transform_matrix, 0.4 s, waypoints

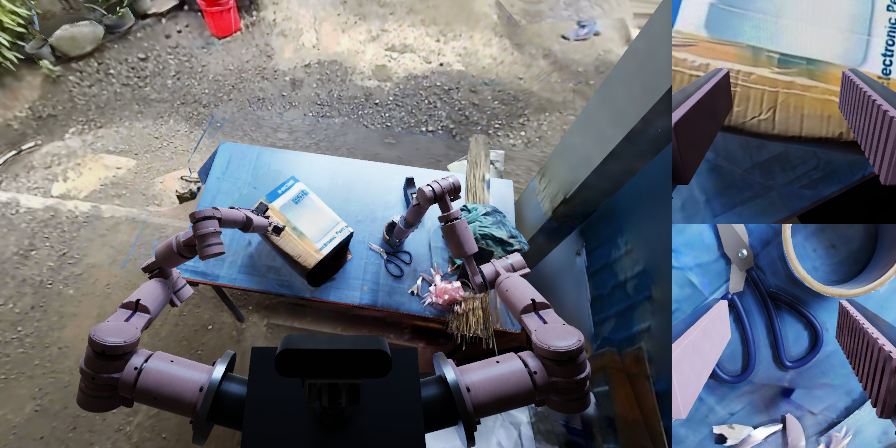R 488 -211 97, 12 6 -99, 66 -75 3, 53. L 463 181 255, 43 -33 -84, -57 -82 4, 54. Camera -117 -1 1269, 50 0 -87, 0 -100 0
right matrix: 0.745 0.656 0.120 0.488 0.654 -0.754 0.060 -0.211 0.130 0.034 -0.991 0.097; gripper: 0.053
left matrix: 0.704 -0.565 0.430 0.463 -0.460 -0.824 -0.331 0.181 0.542 0.035 -0.840 0.255; gripper: 0.054

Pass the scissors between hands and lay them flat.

right matrix: 0.655 0.755 0.004 0.471 0.755 -0.655 0.010 -0.200 0.010 -0.003 -1.000 0.097; gripper: 0.049
left matrix: 0.564 -0.707 0.428 0.476 -0.555 -0.708 -0.438 0.133 0.612 0.010 -0.791 0.260; gripper: 0.045
